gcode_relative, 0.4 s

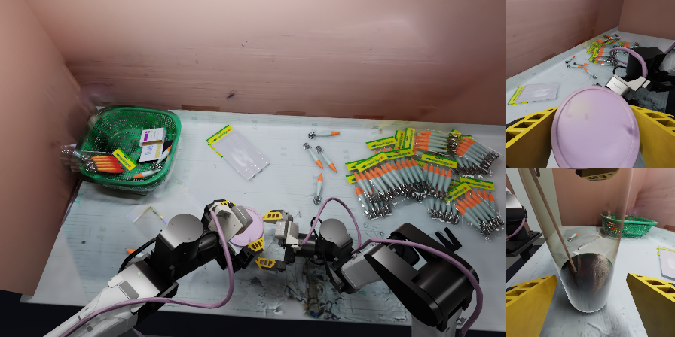R 265 37 69, 14 98 -14, 99 -13 8, 94. L 257 73 189, 59 -69 -42, -77 -64 -1, 87. Camera 42 46 804, 50 3 -86, 5 -100 0

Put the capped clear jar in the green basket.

T1 G91 G1 X-5.3 Y-43.9 Z18.7 A0.0 B0.0 C-5.1 S94.4
T2 G91 G1 X1.7 Y-3.2 Z13.6 A0.4 B0.1 C-0.1 S70.6
